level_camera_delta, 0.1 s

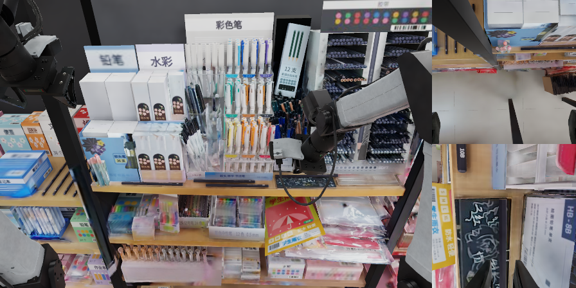R 201 517 639, -21 88 42, 1 -43 90, 18. L -338 256 539, 1 90 44, 100 1 -5, 98. Camera 570, -2 56 83, 100 3 0

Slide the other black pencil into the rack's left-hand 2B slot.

R503501502499502498501 L500500500
